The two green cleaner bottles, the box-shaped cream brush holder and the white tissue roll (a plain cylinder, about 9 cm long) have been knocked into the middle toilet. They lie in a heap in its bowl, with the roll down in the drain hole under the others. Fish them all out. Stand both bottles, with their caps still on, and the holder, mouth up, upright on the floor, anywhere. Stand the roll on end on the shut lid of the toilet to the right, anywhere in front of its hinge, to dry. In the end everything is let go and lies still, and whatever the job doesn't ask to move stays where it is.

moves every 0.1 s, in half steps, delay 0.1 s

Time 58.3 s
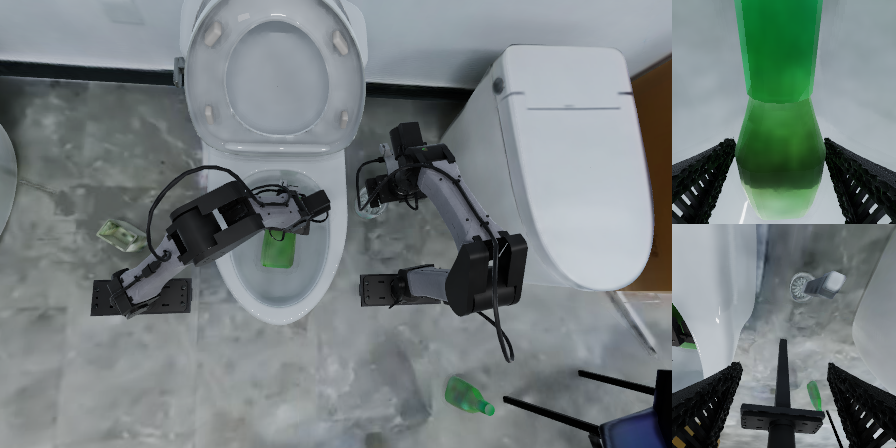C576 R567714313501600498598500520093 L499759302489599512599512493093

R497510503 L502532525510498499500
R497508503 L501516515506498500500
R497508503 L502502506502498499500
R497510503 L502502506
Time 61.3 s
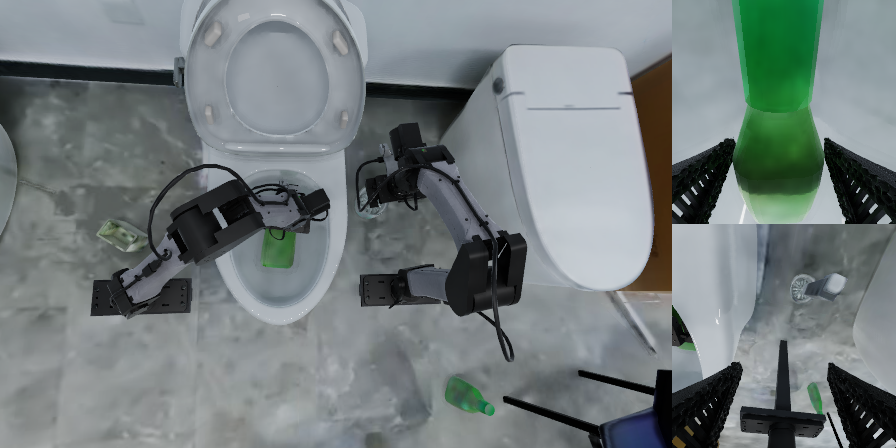C576 R566714314500600499598500520093 L500759303490599513599511494093

L501502502501500502460
L501502502501500502460
L501502502501500502460
L501502502501500502460
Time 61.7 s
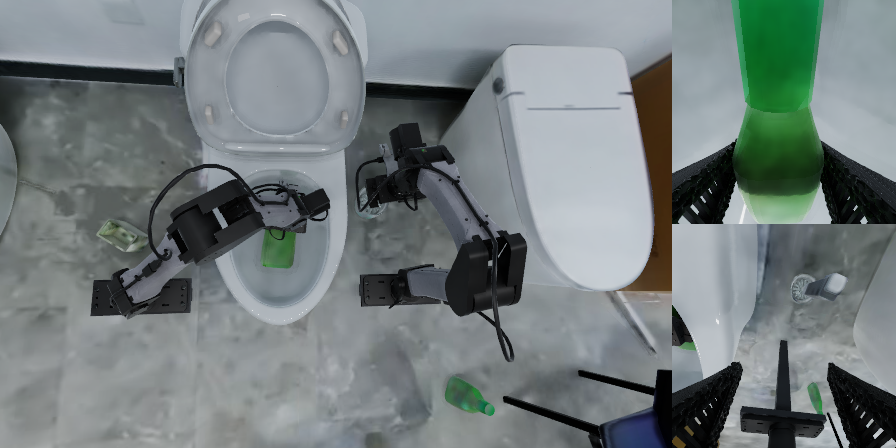C576 R566714314500600499598500520093 L500760303490599513599511494074

L501502502501500502460
L501502502501500502460
L496480499
L490460497499500504490
L479436494501496508490
L467412490503492514490
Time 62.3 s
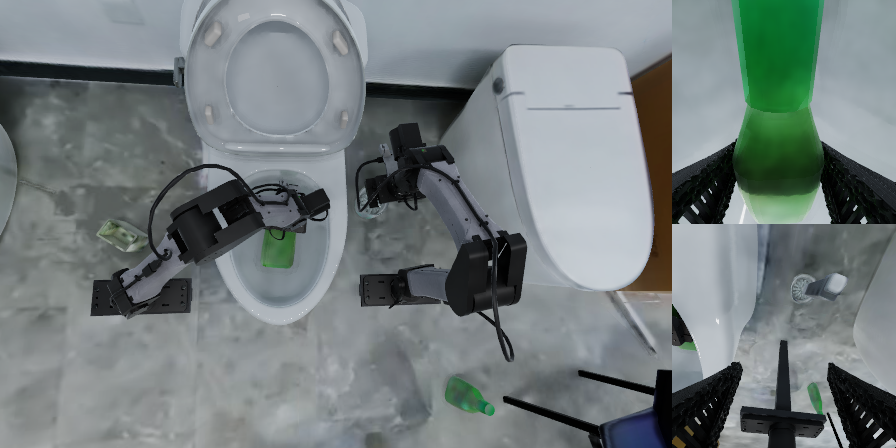C576 R566714314500600499598500520093 L499759303489599512599512494073

L456372489503486514490
L454342490506482511490
L448320496509476508490
L437312500510470509490
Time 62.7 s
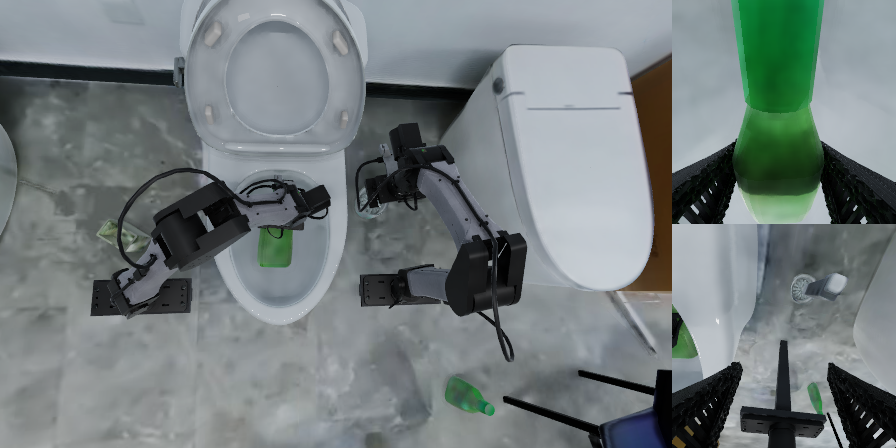C576 R566714314500600499598500520093 L496743303485598515599514503073

L414318502508468512490
L402324504509468514490
L386332505510470516490
L378340508511474515490
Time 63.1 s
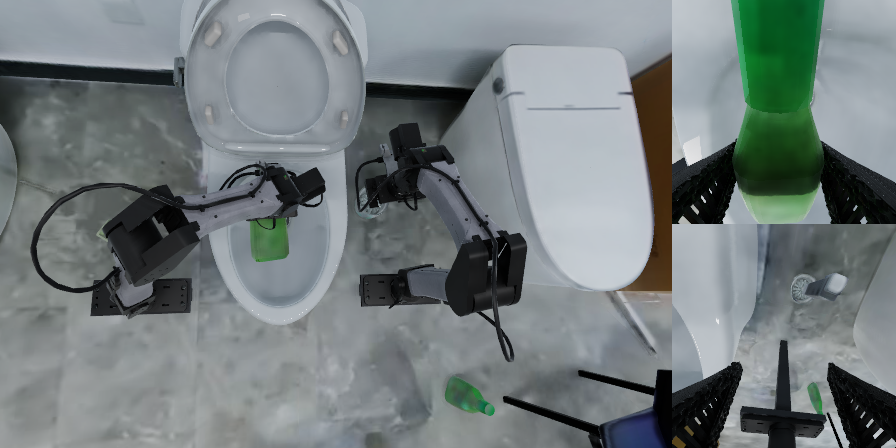C576 R566714314500600499598500520093 L486720306481597517597515521073

L359360508511478520490
L344380508510484522490
L337398511510484524490
L331414513511486526490
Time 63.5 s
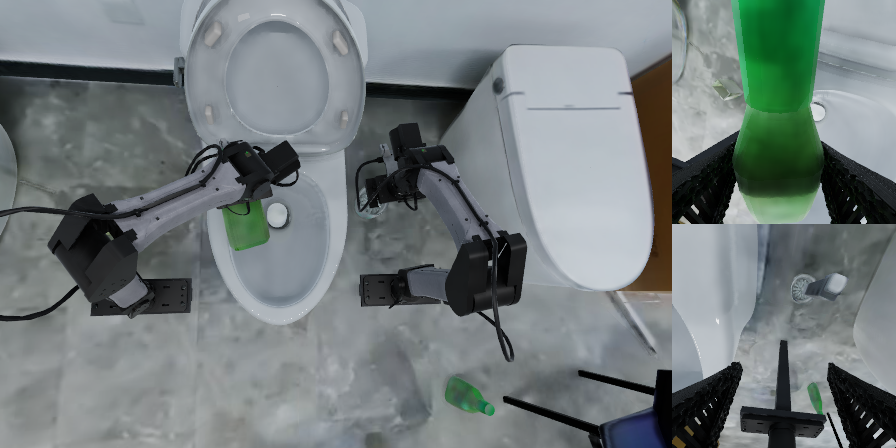C576 R566714314500600499598500520093 L469702311475595521592516537073

L338436519515488525490
L347448529520490523490
L367462524518492521490
L387470521517494520490
